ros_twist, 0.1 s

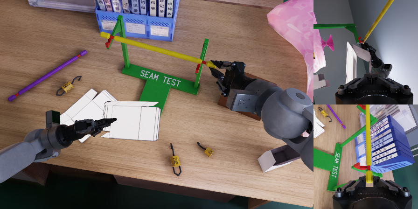R 574 -52 337, 63 52 -58, 70 -6 71, 15. L 408 188 214, 30 -84 46, -26 39 88, 2. Camera 92 -6 1163, 38 8 -92, 21 -98 0

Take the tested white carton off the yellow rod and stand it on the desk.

right_twist: {linear: {x: 0.008, y: 0.015, z: 0.000}, angular: {x: 0.01, y: 0.03, z: -0.11}}
right_gripper: {position: 0.000}
left_twist: {linear: {x: 0.000, y: 0.000, z: 0.000}, angular: {x: 0.00, y: 0.00, z: 0.00}}
left_gripper: {position: 0.000}
